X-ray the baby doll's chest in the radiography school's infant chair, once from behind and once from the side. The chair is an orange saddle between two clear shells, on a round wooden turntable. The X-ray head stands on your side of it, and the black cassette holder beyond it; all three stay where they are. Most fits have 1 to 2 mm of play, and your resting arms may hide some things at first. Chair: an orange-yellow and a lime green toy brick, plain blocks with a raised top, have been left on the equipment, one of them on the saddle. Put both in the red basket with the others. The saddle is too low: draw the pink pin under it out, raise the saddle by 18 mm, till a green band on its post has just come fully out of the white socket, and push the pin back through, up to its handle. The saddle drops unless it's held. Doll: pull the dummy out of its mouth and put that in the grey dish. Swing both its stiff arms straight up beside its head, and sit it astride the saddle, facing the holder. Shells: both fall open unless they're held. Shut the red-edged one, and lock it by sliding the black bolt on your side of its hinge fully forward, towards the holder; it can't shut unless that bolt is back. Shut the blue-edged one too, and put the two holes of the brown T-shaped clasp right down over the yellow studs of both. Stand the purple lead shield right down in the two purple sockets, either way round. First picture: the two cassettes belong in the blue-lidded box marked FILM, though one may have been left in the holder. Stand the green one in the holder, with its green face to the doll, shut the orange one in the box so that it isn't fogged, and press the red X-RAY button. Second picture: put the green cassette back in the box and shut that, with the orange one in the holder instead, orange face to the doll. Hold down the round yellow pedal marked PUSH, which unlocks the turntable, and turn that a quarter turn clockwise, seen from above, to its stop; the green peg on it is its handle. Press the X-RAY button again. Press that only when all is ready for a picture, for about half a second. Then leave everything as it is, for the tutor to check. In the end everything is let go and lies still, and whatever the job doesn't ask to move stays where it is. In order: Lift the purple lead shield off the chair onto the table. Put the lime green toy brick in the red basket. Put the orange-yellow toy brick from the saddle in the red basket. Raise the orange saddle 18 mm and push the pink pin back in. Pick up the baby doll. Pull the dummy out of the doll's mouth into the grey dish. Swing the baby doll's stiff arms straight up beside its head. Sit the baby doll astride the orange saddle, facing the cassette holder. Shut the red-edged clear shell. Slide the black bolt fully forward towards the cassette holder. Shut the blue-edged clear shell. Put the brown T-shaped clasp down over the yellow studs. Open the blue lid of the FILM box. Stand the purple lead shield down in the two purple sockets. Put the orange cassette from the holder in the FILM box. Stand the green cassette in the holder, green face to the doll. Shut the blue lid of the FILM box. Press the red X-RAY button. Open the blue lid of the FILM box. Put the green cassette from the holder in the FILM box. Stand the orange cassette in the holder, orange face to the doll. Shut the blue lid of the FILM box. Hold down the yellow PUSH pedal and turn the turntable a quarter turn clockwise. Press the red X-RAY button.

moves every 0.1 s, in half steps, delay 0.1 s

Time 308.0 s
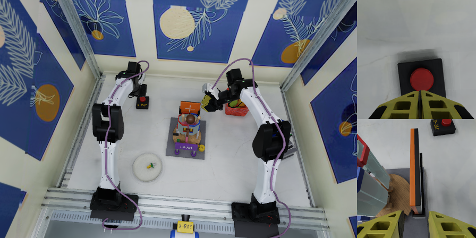C559 R530693387422562509515505599022 L449717423506590542599499488000

R584460501494548498500
R586468501492554497500
R589472503490558497500
R589472507492560497500
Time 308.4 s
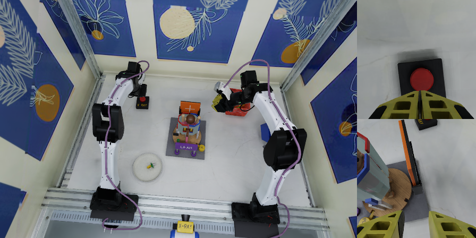C559 R541689385425563519532509594022 L449717423506590542599499488000

R591474511492560497540
R591476511492562497540
R589478513492562497537
R589480511492562495518
